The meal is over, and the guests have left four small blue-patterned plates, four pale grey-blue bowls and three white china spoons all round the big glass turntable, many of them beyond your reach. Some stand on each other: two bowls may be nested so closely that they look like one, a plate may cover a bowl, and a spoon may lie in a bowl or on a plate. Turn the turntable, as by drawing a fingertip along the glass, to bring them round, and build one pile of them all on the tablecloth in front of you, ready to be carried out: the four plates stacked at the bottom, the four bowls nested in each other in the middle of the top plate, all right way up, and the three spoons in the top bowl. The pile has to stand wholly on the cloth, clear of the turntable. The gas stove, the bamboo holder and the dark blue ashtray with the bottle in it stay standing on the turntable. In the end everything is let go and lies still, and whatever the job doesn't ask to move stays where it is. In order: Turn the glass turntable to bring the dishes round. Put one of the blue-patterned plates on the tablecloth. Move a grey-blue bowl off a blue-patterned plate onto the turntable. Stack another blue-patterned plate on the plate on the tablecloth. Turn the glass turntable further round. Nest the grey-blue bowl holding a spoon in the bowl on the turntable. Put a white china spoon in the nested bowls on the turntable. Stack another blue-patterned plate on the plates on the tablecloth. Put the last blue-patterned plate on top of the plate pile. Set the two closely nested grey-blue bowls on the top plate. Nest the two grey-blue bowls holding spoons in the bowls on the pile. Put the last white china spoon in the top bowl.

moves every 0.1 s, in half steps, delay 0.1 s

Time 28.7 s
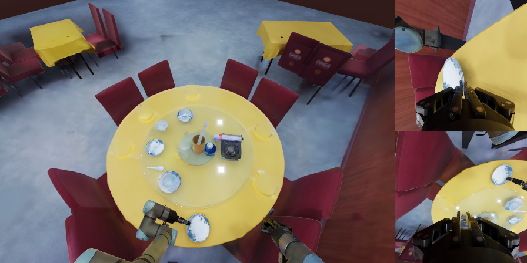C556 R583707261501588547400499504019 L487800260577559475444581518005

L500506500
L500506500
L500506500
L500508500
L500506500
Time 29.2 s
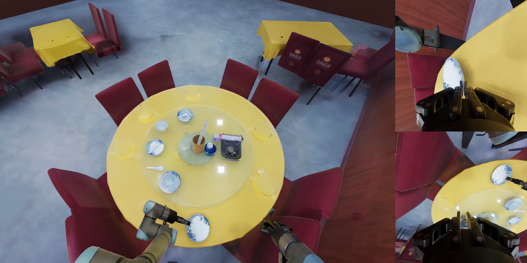C556 R583707261501588547400499504019 L487801260577559475444581518005

L499506498
hold
hold
hold
hold
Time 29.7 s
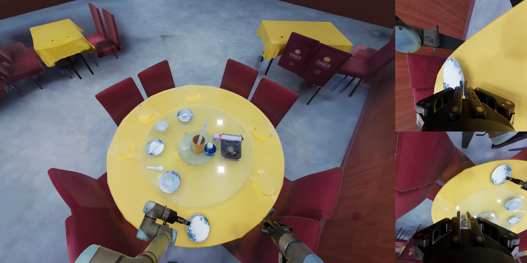C556 R583707261501588547400499504019 L487802260577559475444581518005

L500500500501500502514
L500500500501500502512
L498498501501500502512
L496494501
L479478508
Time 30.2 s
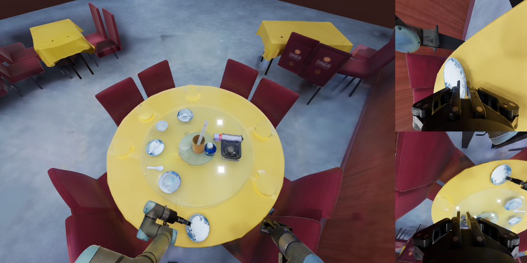C556 R583707261501588547400499504019 L486802260576560475443580518017

L464462513
L444430521
L436408523
L429392526
L430392524
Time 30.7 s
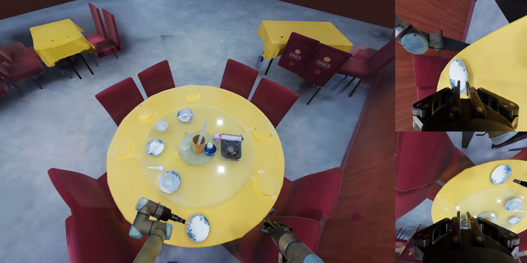C556 R583707261501588547400499504019 L476789263576560475443580518017

L454430515
L481468507
hold
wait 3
L498504505499498503500
L491508516498494507500
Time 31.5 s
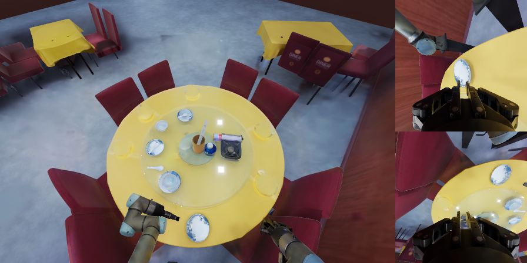C556 R583707261501588547400499504019 L469777265576560475443580519017

L481514535496486512500
L469516554496478518500
L458520573496470523500
L451522586497464527500
L442522598497456527500
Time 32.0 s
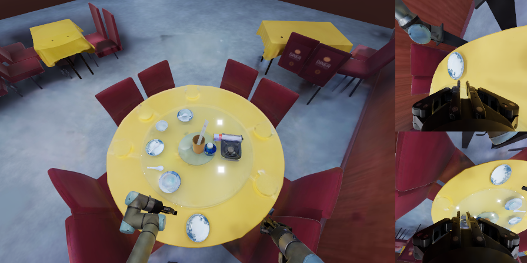C556 R583707261501588547400499504019 L463781276571569485432573507017

L434518605498450529500
L428512612499444526500
L426506612500442523500
L425500608502440516500
L426494601505444513500
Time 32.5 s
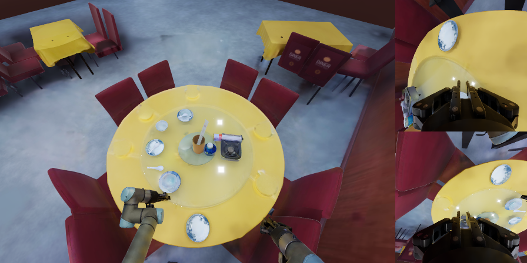C556 R583707261501588547400499504019 L447784302555582513422556472017

L432490589505448509500
L442488574505456507500
L454488555503466503500
L471492536503478503500
L485496516503490501500
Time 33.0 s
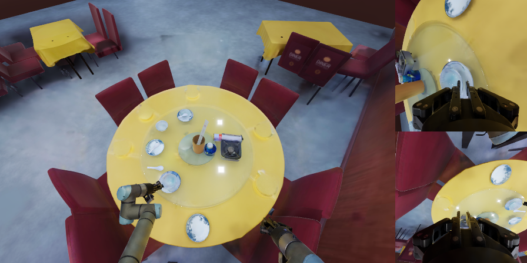C556 R583707261501588547400499504019 L435782316545584531432554451017

L496498506
hold
hold
hold
L504506501500500500511
L509510501500500500511
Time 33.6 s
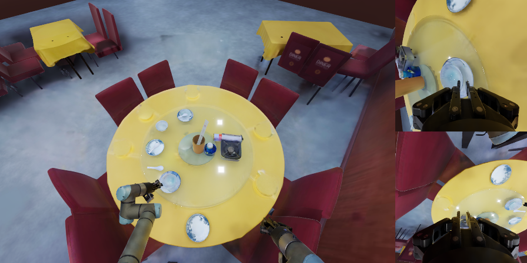C556 R583707261501588547400499504019 L434782318543584533433554449017

L511514502500500500510
L509510501
L507510502
L505508502
L506510504
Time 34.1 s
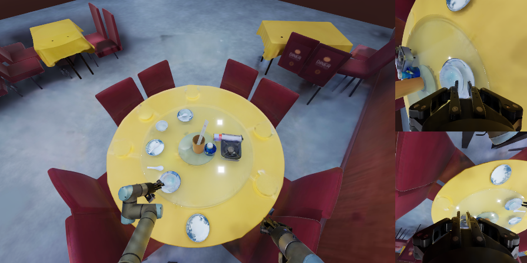C556 R583707261501588547400499504019 L436784318543584533433554450028

L503510503
L503508503
L503508503
L505508502
L503508503
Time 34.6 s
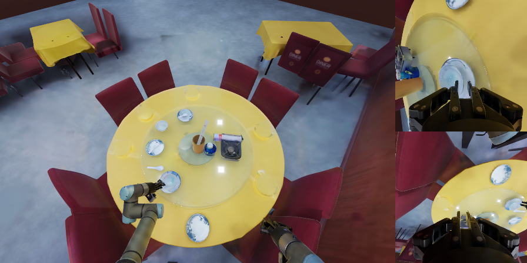C556 R583707261501588547400499504019 L437786319543584533433554450028

L503506501
L503504501
L503504503
L503506501
L503506501
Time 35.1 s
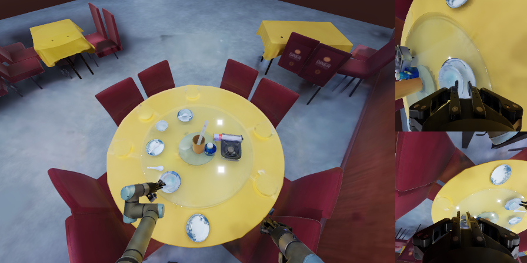C556 R583707261501588547400499504019 L437787319543584533433554450028

L503504501
L503506503
L503506503
L503506503
L501504504
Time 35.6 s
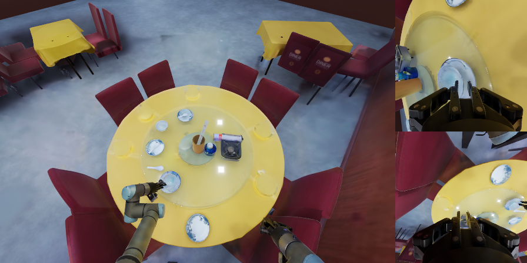C556 R583707261501588547400499504019 L438788320543584533433554449028

hold
hold
hold
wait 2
L500500500500500500472
L500500500500500500472
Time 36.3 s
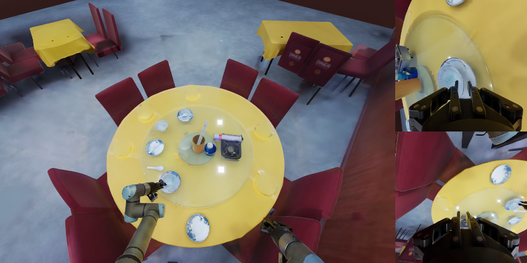C556 R583707261501588547400499504019 L438789320543584533433554449027

L500500500500500500473
L500498500500500500489
L499500498500500500492
L499500498498500501492
L499500498500500500493
hold
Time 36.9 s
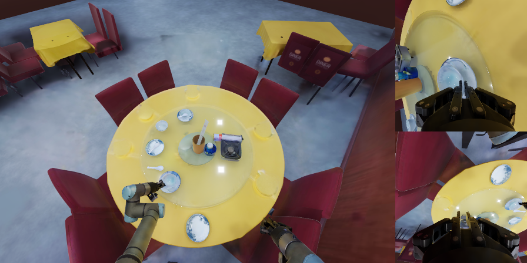C556 R583707261501588547400499504019 L438789320543584533433554449007

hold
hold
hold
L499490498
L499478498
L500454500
